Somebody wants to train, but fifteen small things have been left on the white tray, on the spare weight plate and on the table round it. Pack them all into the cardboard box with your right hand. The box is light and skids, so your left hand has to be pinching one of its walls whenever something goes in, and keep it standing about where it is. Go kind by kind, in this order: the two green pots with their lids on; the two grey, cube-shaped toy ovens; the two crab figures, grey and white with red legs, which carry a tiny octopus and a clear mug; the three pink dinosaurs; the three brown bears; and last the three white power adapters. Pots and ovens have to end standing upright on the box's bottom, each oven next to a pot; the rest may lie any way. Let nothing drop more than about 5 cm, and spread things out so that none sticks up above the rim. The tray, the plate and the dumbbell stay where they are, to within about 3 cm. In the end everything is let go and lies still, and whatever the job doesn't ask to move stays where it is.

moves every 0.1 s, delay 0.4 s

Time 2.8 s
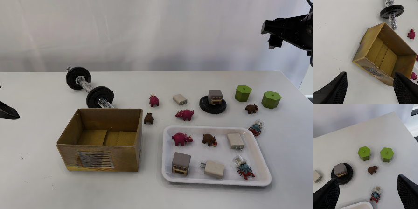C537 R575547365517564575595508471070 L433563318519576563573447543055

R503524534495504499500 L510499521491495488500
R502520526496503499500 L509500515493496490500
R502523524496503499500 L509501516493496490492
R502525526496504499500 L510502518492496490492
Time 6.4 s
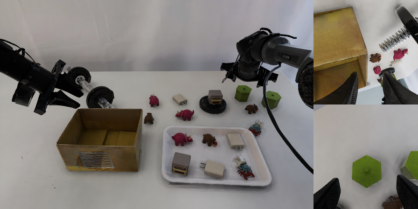C537 R577594405531577556587501451070 L447585365563575520503471596031

L503499499
hold
hold
hold
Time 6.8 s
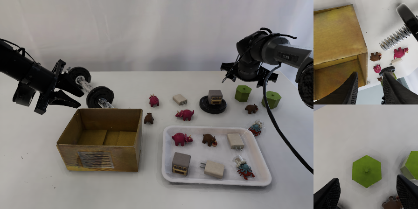C537 R577594405531577556587501451070 L448585365564574520503472596031

hold
hold
R502509504 L504509501503501500500
R504518508500502500500 L508518503505502499500
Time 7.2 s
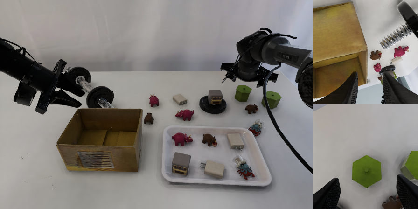C537 R577594405531577556587501451070 L449584365565574519503472596031

R506527512 L511525505503501500500
R507528513500503500500 L511527506500501501500
R507523511 L508523505498500502500
R508517510501503501495 L504514504
R508513508501503501495 L500506505
R508510507 L498501505
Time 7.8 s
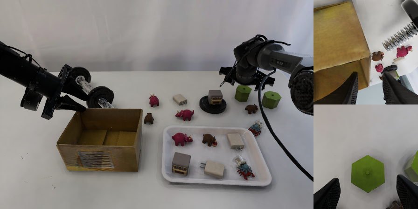C537 R577600408532577555586500450070 L452589365566573519505471595031

R507509505 L497500505
R507508503 L497501504
R506505502 L497501504
R505502501 L497501503
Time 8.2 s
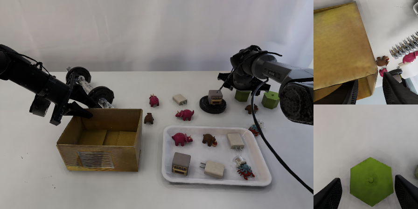C537 R578607411533577554585501448066 L455594364566573516506473596031

R504500501 L498500502
R504499500500501500495 L498500501500500501495
R504499500500501500495 L499500500500500500495
R504500499500501500492 L499501499500500500492
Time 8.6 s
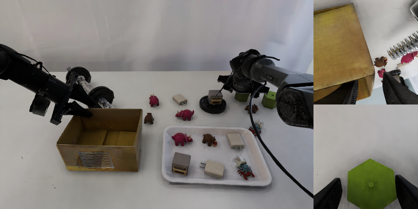C537 R579609412533577554585501447066 L454594365566573517505472596031

R504500500500501500492 L499501499499500500492
R503500500500501500492 L499501499499500500492
R502500500500501500492 L500501499499500500492
R501500500500500500492 L500500499500500500492
